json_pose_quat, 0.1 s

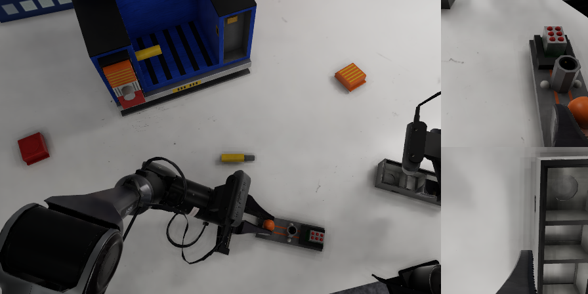R 187 -343 73, 0 0 -100, 86 -52 0, 71. L 173 -39 34, -43 -80 -42, -88 47 0, 20. Camera 91 66 683, 36 -9 -93, -24 -97 0
{"right": {"position": [0.187, -0.343, 0.073], "rotation": [0.000, -0.871, -0.491, 0.001], "gripper": 0.071}, "left": {"position": [0.173, -0.039, 0.034], "rotation": [0.463, 0.433, -0.723, 0.275], "gripper": 0.020}}

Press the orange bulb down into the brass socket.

{"right": {"position": [0.186, -0.343, 0.073]}, "left": {"position": [0.179, -0.036, 0.019], "rotation": [0.441, 0.446, -0.732, 0.267], "gripper": 0.010}}
